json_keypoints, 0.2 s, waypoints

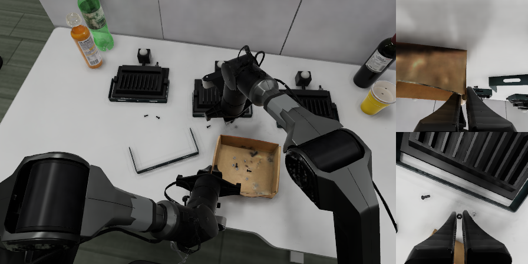R 401 -38 43, 5 3 -100, 54 -84 0, 6. L 240 -20 50, 73 -4 -68, -2 100 -8, 6. Camera 13 -28 705, 45 9 -89, 19 -98 0
{"right": {"points": [395.4, -41.3, 162.8, 393.9, -26.9, 43.0, 408.3, -49.0, 43.0]}, "left": {"points": [152.8, -14.4, 132.1, 240.3, -6.7, 49.2, 240.7, -32.8, 51.4]}}

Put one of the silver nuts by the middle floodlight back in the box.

{"right": {"points": [394.6, -42.0, 174.0, 395.2, -29.1, 54.2, 406.8, -47.1, 54.3]}, "left": {"points": [152.6, -14.5, 132.0, 240.3, -8.1, 49.4, 240.6, -31.3, 51.3]}}
